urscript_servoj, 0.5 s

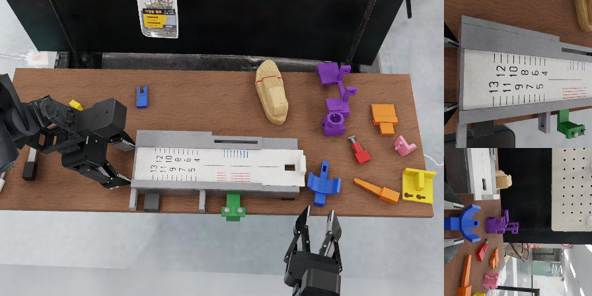R joints -1 -31 61 -83 -23 -33 -61, 399 -180 127, 98 -17 -8, -17 -99 0, 34. L joints -69 44 -105 -74 40 7 -42, 483 166 121, 2 -57 -82, -100 -4 0, 62. Camera 144 -27 936, 42 2 -91, 5 -100 0
servoj([-0.0130, -0.5447, 1.0617, -1.4402, -0.3990, -0.5757, -1.0609]) # right
rq_move(174) # right
servoj([-1.2035, 0.7660, -1.8287, -1.2960, 0.6925, 0.1223, -0.7391]) # left
rq_move(106) # left

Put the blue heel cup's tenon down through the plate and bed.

servoj([-0.0604, -0.4866, 1.0441, -1.3055, -0.4346, -0.6193, -0.9868]) # right
rq_move(173) # right
rq_move(108) # left
